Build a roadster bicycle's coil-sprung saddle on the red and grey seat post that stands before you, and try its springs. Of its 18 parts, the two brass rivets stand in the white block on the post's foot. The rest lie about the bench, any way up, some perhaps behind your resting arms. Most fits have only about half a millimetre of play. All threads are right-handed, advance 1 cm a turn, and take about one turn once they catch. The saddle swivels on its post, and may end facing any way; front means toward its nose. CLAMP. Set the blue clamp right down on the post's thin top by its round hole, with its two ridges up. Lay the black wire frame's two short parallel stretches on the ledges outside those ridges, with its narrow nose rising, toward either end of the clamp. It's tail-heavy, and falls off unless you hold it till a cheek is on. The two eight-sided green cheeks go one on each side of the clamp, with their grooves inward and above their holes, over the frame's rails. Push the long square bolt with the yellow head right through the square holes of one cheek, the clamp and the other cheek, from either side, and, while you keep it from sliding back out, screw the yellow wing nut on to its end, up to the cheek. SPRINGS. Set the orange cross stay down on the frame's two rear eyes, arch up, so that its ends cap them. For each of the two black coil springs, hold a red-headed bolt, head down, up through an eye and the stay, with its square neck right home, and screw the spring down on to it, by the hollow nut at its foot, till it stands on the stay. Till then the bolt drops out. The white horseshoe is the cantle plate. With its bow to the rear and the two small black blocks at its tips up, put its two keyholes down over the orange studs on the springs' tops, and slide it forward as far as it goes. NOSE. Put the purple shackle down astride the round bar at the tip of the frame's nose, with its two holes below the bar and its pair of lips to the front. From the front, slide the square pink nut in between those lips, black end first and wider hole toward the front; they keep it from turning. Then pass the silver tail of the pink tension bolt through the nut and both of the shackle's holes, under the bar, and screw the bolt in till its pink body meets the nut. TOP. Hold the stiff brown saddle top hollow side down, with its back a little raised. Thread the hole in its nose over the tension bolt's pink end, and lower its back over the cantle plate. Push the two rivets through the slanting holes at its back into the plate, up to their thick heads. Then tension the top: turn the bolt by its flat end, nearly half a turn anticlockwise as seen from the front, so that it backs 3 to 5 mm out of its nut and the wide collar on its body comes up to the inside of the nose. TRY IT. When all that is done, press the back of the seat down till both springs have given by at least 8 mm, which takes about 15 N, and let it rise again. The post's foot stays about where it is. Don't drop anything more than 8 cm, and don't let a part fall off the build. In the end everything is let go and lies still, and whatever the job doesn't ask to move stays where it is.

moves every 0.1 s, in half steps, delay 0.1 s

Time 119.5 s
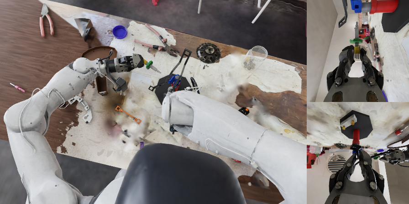C571 R522672316503586552400502504008e574584237 L490679356599499514500600502015e400645281

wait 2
R500508502492508510492
R501512504485518517492
R501508506488514513492e481494498
R501502504497506503492e476486491
R505496503
